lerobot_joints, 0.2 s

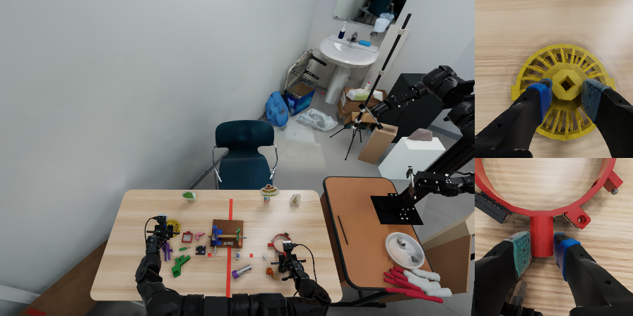R joints 13 54 -54 67 67 -4 -14, 274 -301 15, 50 3 -87, 7 -100 0, 15. L joints -41 -33 46 23 -50 -17 10, 431 311 59, 70 -4 -71, -6 -100 -1, 24. Camera -68 -62 1273, 62 0 -78, -1 -100 -1
{"right_j1.pos": 13.2, "right_j2.pos": 53.6, "right_j3.pos": -54.0, "right_j4.pos": 66.9, "right_j5.pos": 66.7, "right_j6.pos": -4.1, "right_j7.pos": -14.2, "right_grip.pos": 17, "left_j1.pos": -41.1, "left_j2.pos": -32.7, "left_j3.pos": 46.1, "left_j4.pos": 22.7, "left_j5.pos": -49.6, "left_j6.pos": -16.8, "left_j7.pos": 10.1, "left_grip.pos": 26}

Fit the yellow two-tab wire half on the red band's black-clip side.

{"right_j1.pos": 13.2, "right_j2.pos": 53.6, "right_j3.pos": -54.0, "right_j4.pos": 66.9, "right_j5.pos": 66.7, "right_j6.pos": -4.1, "right_j7.pos": -14.2, "right_grip.pos": 0, "left_j1.pos": -40.9, "left_j2.pos": -32.7, "left_j3.pos": 46.0, "left_j4.pos": 23.4, "left_j5.pos": -49.7, "left_j6.pos": -16.4, "left_j7.pos": 10.3, "left_grip.pos": 0}
